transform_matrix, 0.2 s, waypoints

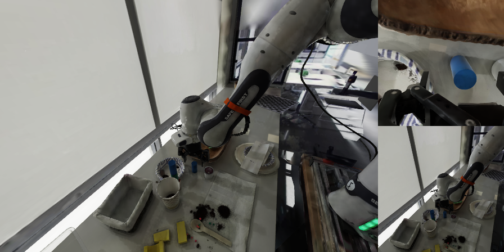R 590 88 57, 0 0 -100, -98 -19 0, 88. Camera 362 467 579, 45 -70 -56, -86 -51 -6
matrix: 0.194 -0.981 0.005 0.590 -0.981 -0.194 -0.003 0.088 0.004 -0.004 -1.000 0.057; gripper: 0.088

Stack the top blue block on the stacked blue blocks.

matrix: 0.194 -0.981 0.000 0.588 -0.981 -0.194 -0.003 0.088 0.003 0.001 -1.000 0.058
